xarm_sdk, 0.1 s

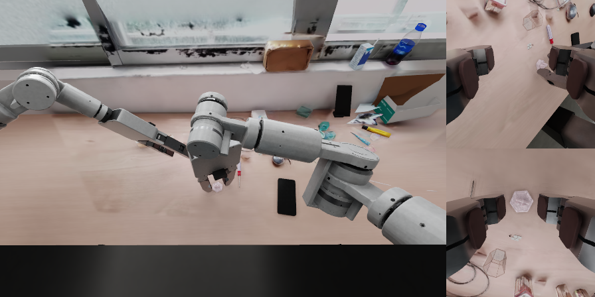R 387 21 33, -1 1 -100, -32 95 1, 63. L 480 162 121, 2 -61 -79, -41 -73 55, 102. Base. Head 0 58. Camera 65 -2 822, 53 0 -85, 0 -100 0
right.set_servo_cartesian([387.0, 21.2, 33.3, 179.6, -0.3, -161.1])
right.set_gripper_position(528)
left.set_servo_cartesian([479.6, 162.3, 121.4, 145.3, -15.3, -18.9])
left.set_gripper_position(847)
base.move(0.0, 0.0, 0.0)
head.move(0.0, 58.0)

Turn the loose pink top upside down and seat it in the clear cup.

right.set_servo_cartesian([386.5, 22.1, 26.5, 179.5, -0.2, -160.8])
right.set_gripper_position(475)
left.set_servo_cartesian([479.7, 162.5, 121.3, 145.3, -15.3, -18.9])
left.set_gripper_position(844)
head.move(0.0, 57.9)
